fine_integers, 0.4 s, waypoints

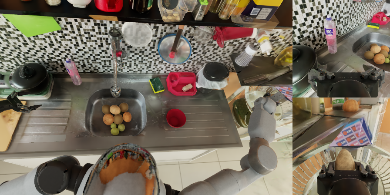R 733 -799 254, 62 -64 -46, -72 -69 -1, 54. L 304 578 280, 71 -41 -57, -50 -86 -1, 102. Camera -2 -3 1113, 50 2 -87, 23 -97 11
73262,-79856,25399,21905,-9415,13458,5398,30395,57778,28009,25027,-6799,13129,10180

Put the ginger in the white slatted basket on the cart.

74562,-79655,21177,21873,-9356,13368,1356,30395,57778,28009,25027,-6799,13129,10180
